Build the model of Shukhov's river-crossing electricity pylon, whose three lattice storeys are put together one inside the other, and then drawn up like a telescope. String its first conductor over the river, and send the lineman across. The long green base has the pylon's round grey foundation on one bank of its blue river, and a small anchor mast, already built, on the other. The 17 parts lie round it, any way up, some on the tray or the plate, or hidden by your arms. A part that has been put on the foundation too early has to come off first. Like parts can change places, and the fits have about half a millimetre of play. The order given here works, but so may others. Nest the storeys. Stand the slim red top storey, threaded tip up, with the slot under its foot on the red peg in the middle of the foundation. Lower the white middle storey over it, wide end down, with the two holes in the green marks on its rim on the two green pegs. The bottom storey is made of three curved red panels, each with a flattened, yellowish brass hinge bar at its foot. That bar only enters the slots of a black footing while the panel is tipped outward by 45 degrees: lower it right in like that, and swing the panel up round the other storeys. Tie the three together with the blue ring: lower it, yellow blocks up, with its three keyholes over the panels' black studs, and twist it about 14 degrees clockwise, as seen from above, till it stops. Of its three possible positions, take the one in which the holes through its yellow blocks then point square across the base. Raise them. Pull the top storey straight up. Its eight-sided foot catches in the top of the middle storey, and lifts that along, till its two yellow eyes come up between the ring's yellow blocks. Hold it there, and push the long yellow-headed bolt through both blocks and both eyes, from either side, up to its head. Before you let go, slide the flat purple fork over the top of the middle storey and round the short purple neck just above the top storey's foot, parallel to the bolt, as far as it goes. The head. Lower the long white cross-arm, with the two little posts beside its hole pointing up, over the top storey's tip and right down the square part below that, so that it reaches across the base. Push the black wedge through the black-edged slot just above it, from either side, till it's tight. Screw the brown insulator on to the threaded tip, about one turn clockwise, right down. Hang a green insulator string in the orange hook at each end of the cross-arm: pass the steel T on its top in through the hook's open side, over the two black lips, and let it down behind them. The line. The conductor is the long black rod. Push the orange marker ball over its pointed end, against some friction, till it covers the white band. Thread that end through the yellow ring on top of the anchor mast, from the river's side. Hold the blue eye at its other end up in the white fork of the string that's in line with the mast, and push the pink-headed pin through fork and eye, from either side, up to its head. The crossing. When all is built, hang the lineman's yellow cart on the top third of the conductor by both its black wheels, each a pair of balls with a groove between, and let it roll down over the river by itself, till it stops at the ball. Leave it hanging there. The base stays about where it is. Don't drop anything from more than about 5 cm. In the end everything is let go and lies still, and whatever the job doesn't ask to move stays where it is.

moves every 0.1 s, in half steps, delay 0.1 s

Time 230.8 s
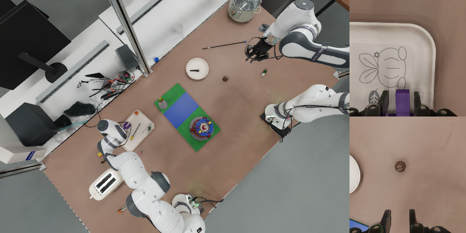C582 R619710367490599489591505460025e713626293 L393792262496600496424499565032e469677182

hold
hold
L499500501499500501468
L499500501499500501468
L499500501499500501468
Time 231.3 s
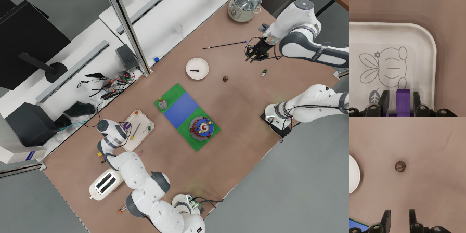C582 R619710367490599489591505460025e713626293 L393792262496600496424499565018e470677182

L499500501499500501482
L499500501499500501482
L497500500499500501482
hold
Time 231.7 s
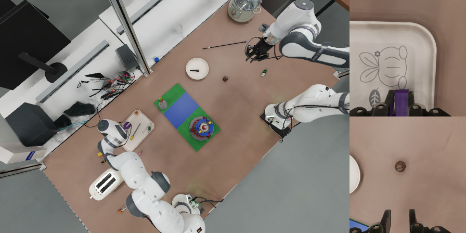C582 R619710367490599489591505460025e713626293 L393792262496600496424499565017e470677182

L496500499
L496500499
L496500499
L496500499
L496500499
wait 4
L500474500
L500448500
L518424493499504499490
L537408485499510499490
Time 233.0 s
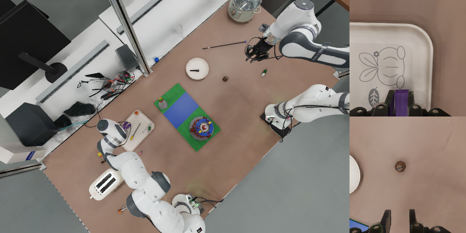C582 R619710367490599489591505460025e713626293 L393788263495600496424499566017e471674182

L573414471499518499490
L604430456497528497490
L642448440497536497490
L663458432500542497490
